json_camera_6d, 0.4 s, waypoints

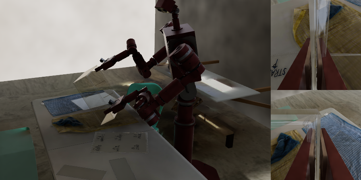R -261 -140 2211, -85 43 30, 16 -34 93, 3. L -183 139 2038, -81 49 32, 16 -34 93, 2. Base. Head 22 60. Camera 951, 0 -94 -34
{"right": {"position": [-0.261, -0.140, 2.211], "rotation": [-0.502, -0.837, -0.217, 0.158, -0.335, 0.929], "gripper": 0.003}, "left": {"position": [-0.183, 0.139, 2.038], "rotation": [-0.562, -0.804, -0.195, 0.159, -0.336, 0.928], "gripper": 0.002}, "base": [0.000, 0.000, 0.000], "head": [0.391, 1.050]}

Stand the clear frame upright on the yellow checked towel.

{"right": {"position": [-0.260, -0.143, 2.198], "rotation": [-0.321, -0.895, -0.311, 0.028, -0.337, 0.941], "gripper": 0.000}, "left": {"position": [-0.193, 0.149, 2.043], "rotation": [-0.389, -0.871, -0.301, 0.030, -0.339, 0.940], "gripper": 0.000}, "base": [0.000, 0.000, 0.000], "head": [0.388, 1.046]}
